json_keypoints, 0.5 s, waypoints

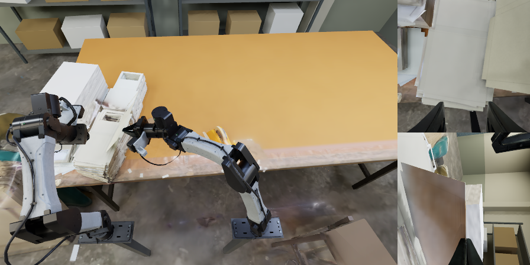R 321 217 274, 15 97 -19, 12 17 98, 1. L 270 359 311, 47 2 -88, 1 -100 -2, 36. Camera -157 -36 947, 57 -4 -82, -3 -100 3
{"right": {"points": [303.1, 100.8, 295.8, 319.8, 215.6, 263.3, 322.3, 219.1, 283.8]}, "left": {"points": [213.9, 356.1, 416.9, 270.6, 330.8, 310.5, 270.1, 387.1, 311.7]}}

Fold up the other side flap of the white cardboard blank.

{"right": {"points": [282.3, 34.2, 333.8, 301.5, 138.9, 277.4, 306.3, 145.9, 295.5]}, "left": {"points": [214.1, 356.1, 416.9, 271.0, 331.1, 310.5, 270.4, 387.1, 311.8]}}
